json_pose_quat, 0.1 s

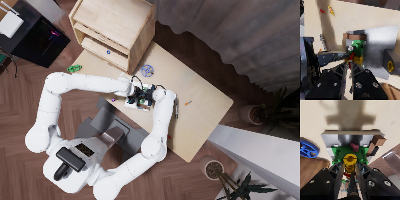R 483 -59 109, -18 46 -87, -93 -38 -1, 26. L 475 -42 134, 16 -37 -91, -36 84 -41, 7. Camera 429 -148 1280, 4 3 -100, 58 -81 0
{"right": {"position": [0.483, -0.059, 0.109], "rotation": [0.145, -0.804, 0.538, 0.210], "gripper": 0.026}, "left": {"position": [0.475, -0.042, 0.134], "rotation": [0.041, -0.196, 0.958, -0.203], "gripper": 0.007}}

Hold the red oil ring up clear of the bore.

{"right": {"position": [0.482, -0.059, 0.107], "rotation": [0.144, -0.804, 0.537, 0.210], "gripper": 0.000}, "left": {"rotation": [0.041, -0.196, 0.958, -0.204], "gripper": 0.000}}
